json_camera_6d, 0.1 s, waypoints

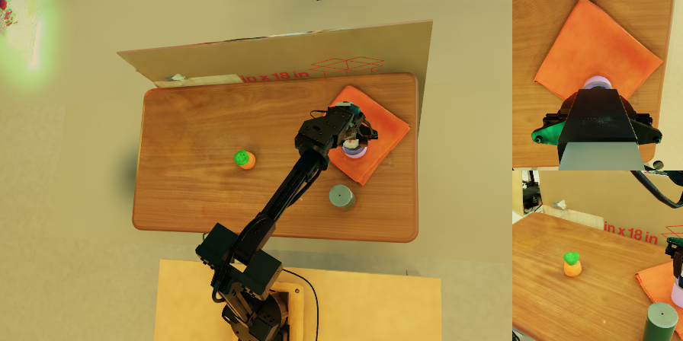R 176 -56 810, 32 13 94, 95 4 -32, 30. Camera 879, -30 -15 -94
{"arm": {"position": [0.176, -0.056, 0.810], "rotation": [0.077, -0.991, 0.112, 0.946, 0.036, -0.324], "gripper": 0.030}}

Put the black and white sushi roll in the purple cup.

{"arm": {"position": [0.177, -0.056, 0.813], "rotation": [0.073, -0.989, 0.127, 0.949, 0.029, -0.315], "gripper": 0.000}}
